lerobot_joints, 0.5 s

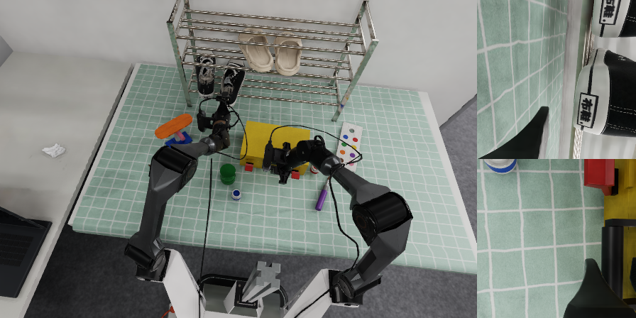R joints 30 105 -72 17 43 -71, 340 -57 88, 20 33 -92, 98 -4 20, 30. L joints -23 127 -79 -42 -37 -62, 582 153 105, 96 3 -28, 28 1 96, 100. Camera -117 40 910, 50 3 -87, 11 -99 3
{"right_j1.pos": 29.6, "right_j2.pos": 105.3, "right_j3.pos": -72.3, "right_j4.pos": 17.2, "right_j5.pos": 43.4, "right_j6.pos": -71.2, "right_grip.pos": 30, "left_j1.pos": -22.6, "left_j2.pos": 126.9, "left_j3.pos": -78.7, "left_j4.pos": -42.4, "left_j5.pos": -37.5, "left_j6.pos": -62.2, "left_grip.pos": 100}

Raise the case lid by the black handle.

{"right_j1.pos": 29.4, "right_j2.pos": 107.5, "right_j3.pos": -71.6, "right_j4.pos": 19.4, "right_j5.pos": 40.1, "right_j6.pos": -73.6, "right_grip.pos": 30, "left_j1.pos": -22.6, "left_j2.pos": 126.9, "left_j3.pos": -78.7, "left_j4.pos": -42.4, "left_j5.pos": -37.5, "left_j6.pos": -62.2, "left_grip.pos": 100}
